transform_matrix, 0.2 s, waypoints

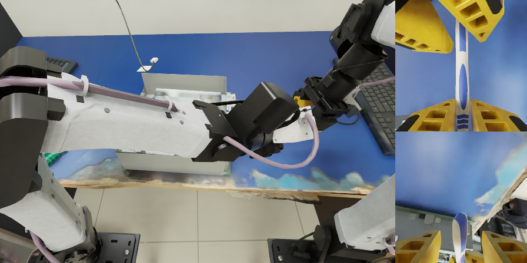R 266 -223 145, -6 32 -94, -96 -26 -2, 34. L 246 -155 139, 60 -56 -58, -78 -23 -58, 10. Camera -84 1 551, 61 3 -79, 4 -100 -1
right matrix: 0.258 -0.964 -0.065 0.266 -0.909 -0.265 0.321 -0.223 -0.326 -0.024 -0.945 0.145; gripper: 0.034
left matrix: -0.188 -0.780 0.597 0.246 -0.797 -0.234 -0.557 -0.155 0.574 -0.581 -0.578 0.139; gripper: 0.010

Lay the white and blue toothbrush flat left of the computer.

right matrix: 0.260 -0.964 -0.057 0.266 -0.909 -0.265 0.321 -0.223 -0.324 -0.032 -0.945 0.145
left matrix: -0.189 -0.780 0.597 0.246 -0.792 -0.239 -0.562 -0.155 0.581 -0.579 -0.572 0.142; gripper: 0.000
